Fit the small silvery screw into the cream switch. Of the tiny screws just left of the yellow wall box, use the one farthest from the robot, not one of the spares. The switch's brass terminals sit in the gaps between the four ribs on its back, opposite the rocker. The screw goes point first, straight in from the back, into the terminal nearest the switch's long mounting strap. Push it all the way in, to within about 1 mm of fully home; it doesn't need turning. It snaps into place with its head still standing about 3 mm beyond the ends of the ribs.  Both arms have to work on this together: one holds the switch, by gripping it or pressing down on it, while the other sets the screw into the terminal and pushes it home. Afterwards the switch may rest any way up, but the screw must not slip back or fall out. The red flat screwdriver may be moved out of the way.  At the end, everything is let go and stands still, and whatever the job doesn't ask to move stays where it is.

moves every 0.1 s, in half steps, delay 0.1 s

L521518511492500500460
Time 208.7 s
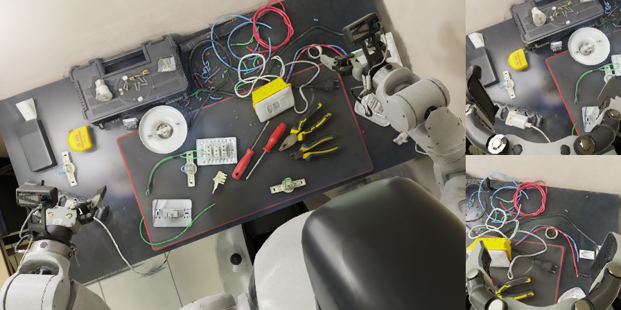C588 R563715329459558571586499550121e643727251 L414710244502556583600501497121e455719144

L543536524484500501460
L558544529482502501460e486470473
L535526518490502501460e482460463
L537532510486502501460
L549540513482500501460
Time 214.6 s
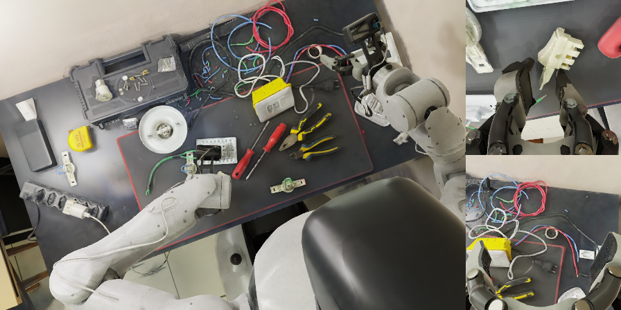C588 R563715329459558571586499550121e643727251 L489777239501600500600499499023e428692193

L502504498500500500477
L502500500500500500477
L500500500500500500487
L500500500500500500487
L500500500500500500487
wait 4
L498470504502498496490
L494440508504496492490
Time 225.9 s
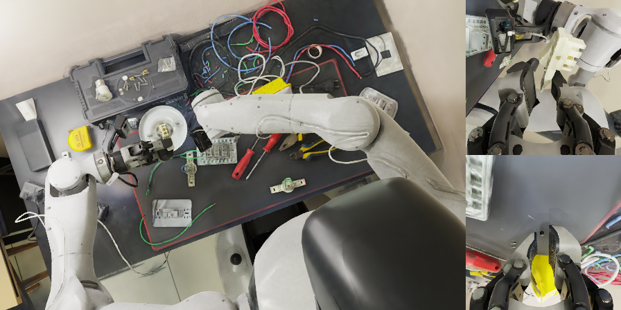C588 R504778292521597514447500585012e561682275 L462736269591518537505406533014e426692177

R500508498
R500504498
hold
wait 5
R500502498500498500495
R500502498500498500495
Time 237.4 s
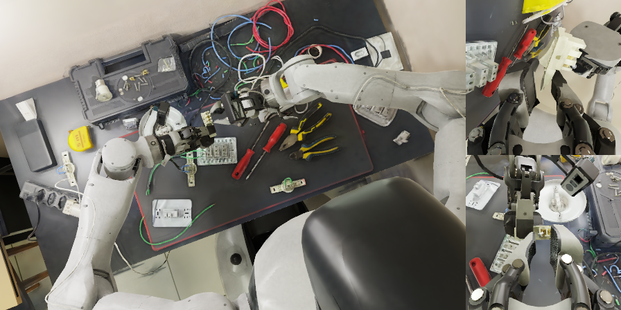C588 R487741284414539468465499594016e616695288 L488747279586538535524411539013e427694184

hold
hold
hold
hold
R500500500500500500495
R500500500500500500495
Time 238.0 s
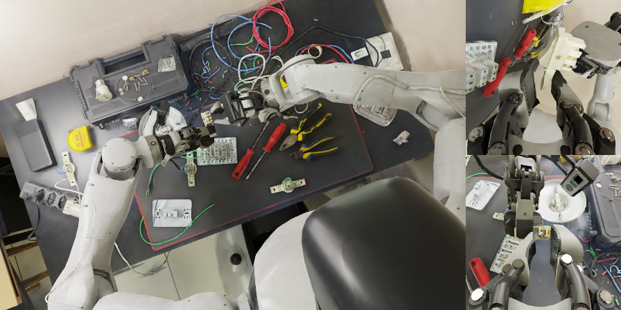C588 R487741284414539468465499594015e616695288 L488747279586538535524411539013e427694184

R500500500500500500494
R500500500500500500495
R500500500500500500495
R500500502500500500495
hold
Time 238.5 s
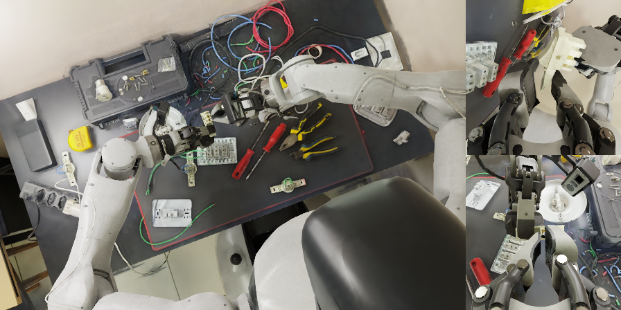C588 R487741284414539468465499594002e616695288 L488747279585538535524411539013e427694184

hold
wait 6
R502500502502500502500
R504498502
R508496502
R508494504
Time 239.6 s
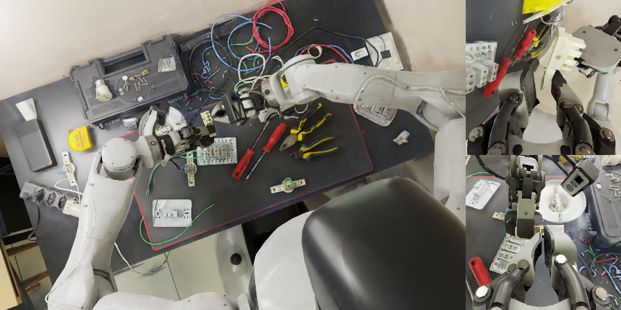C588 R488741284414539468465498594002e617694289 L488747279585538535524411539013e427694184

R508490504502500498500
R508490504
R504490502505500490500
R502490502509500479500
R498486498513498473500
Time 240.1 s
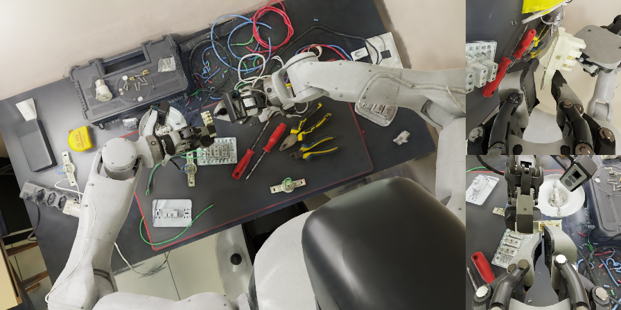C588 R489739286417547470466499594002e616691289 L488747279586538535524411539013e427694184

R496488492514498469500
R494488492514498467500
R494490492514498467500
R492492492516498467500
R492494492516498465500
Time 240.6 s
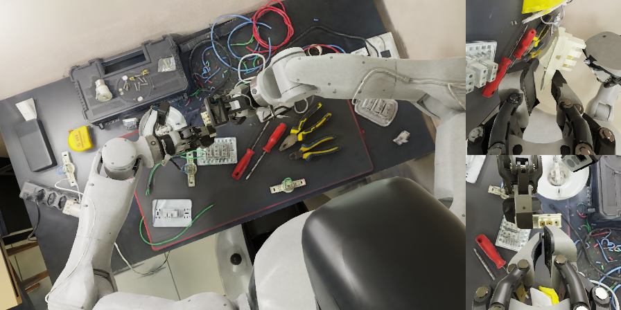C588 R489739286436574478466499594002e607680292 L488747279586538535524411539013e427694184

R490494493514498467500e438474499
R488496495512498471500e438480495
R487498491509498475500
R488500493511498477500
R492502494507498486500
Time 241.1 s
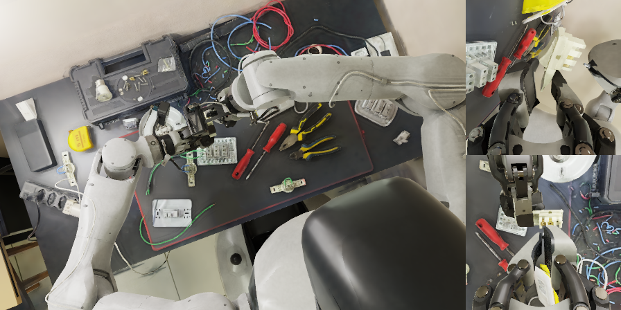C588 R488739285457589485465499594002e595674292 L488747279586538535524411539013e427694184

R494502494504498494500
R498504500
hold
hold
hold
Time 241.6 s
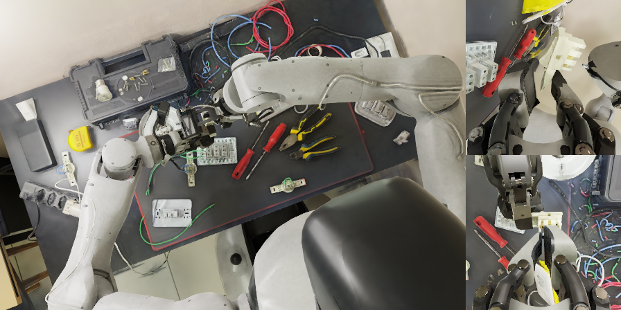C588 R487739285461591487465498594002e590673290 L488747279586538535524411539013e427694184

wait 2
R502500498492496496500
R502500498484492495500
R498500502482494495500
R496502500482496493500
R496502500484496493500
R496504500486494495500
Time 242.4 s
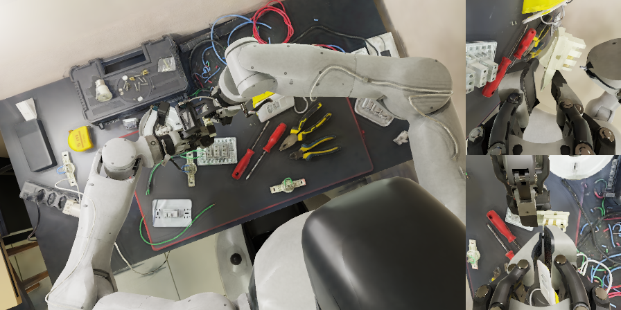C588 R488739284468590471459514590002e586674289 L488747279586538535524411539013e427694184

R496504500490496497500
R494506498
R496502498
hold
hold
